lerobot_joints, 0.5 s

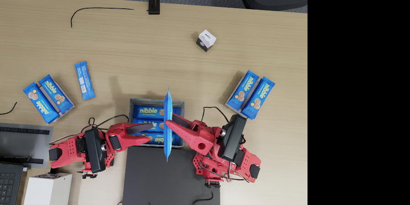R joints -68 -80 36 33 -146, 68 -32 307, 38 91 18, -55 6 83, 36. L joints 74 -88 55 21 -30, 49 16 283, 29 -94 19, 56 0 -83, 51. Camera 3 -3 700, 25 2 -97, 7 -100 0
{"right_j1.pos": -68.2, "right_j2.pos": -80.0, "right_j3.pos": 35.7, "right_j4.pos": 33.1, "right_j5.pos": -146.4, "right_grip.pos": 31, "left_j1.pos": 73.7, "left_j2.pos": -87.8, "left_j3.pos": 55.0, "left_j4.pos": 21.2, "left_j5.pos": -30.3, "left_grip.pos": 44}

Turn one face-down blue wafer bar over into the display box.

{"right_j1.pos": -70.1, "right_j2.pos": -80.2, "right_j3.pos": 35.7, "right_j4.pos": 33.0, "right_j5.pos": -147.2, "right_grip.pos": 26, "left_j1.pos": 73.9, "left_j2.pos": -87.8, "left_j3.pos": 55.0, "left_j4.pos": 20.3, "left_j5.pos": -28.7, "left_grip.pos": 45}
